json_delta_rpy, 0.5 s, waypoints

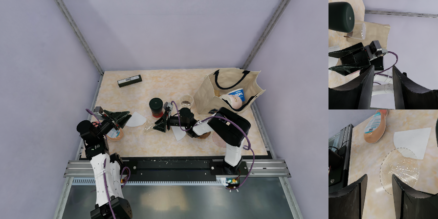R 225 99 97, 12 99 -9, 88 -15 -46, 40. L 219 229 244, 81 -58 -5, 7 0 100, 29. Camera -106 20 854, 50 3 -87, 1 -100 -3

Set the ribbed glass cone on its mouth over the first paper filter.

{"right": {"position": {"x": -2.0, "y": 28.9, "z": -17.0}, "rotation": {"roll": 0.8, "pitch": -0.2, "yaw": -0.7}}, "left": {"position": {"x": 0.1, "y": 0.2, "z": 0.1}, "grip": 0.34}}
